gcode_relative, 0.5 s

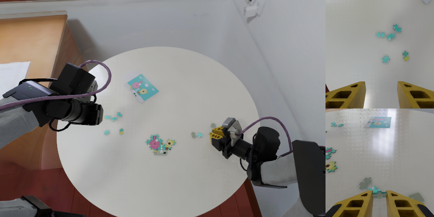R 343 -185 57, 58 77 -29, 80 -60 1, 14. L 301 223 167, 46 3 -89, 5 -100 -1, 33. Camera -14 -44 704, 56 7 -82, 12 -99 0

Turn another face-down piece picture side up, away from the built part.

T1 G91 G1 X-29.6 Y-19.0 Z-29.4 A1.5 B3.5 C2.7 S12.3
T2 G91 G1 X0.0 Y0.0 Z0.0 A0.0 B0.0 C0.0 S33.2
